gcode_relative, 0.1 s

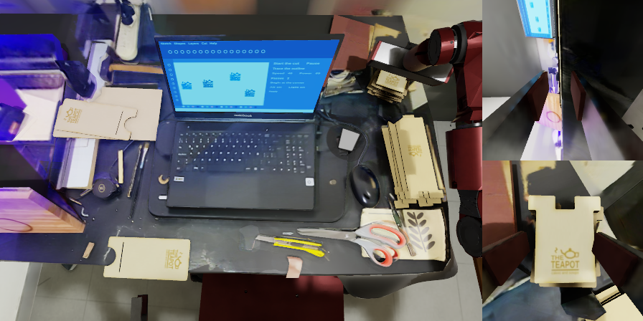R 729 -277 60, 43 -19 -88, -36 -93 2, 72. L 117 337 -3, 99 13 -1, -1 0 -100, 26. Camera 285 59 717, 26 7 -96, 6 -100 -6

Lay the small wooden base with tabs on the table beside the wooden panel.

T1 G91 G1 X0.0 Y0.0 Z0.0 A0.0 B0.0 C0.0 S72.3
T2 G91 G1 X0.0 Y0.0 Z0.0 A0.0 B0.0 C0.0 S25.7
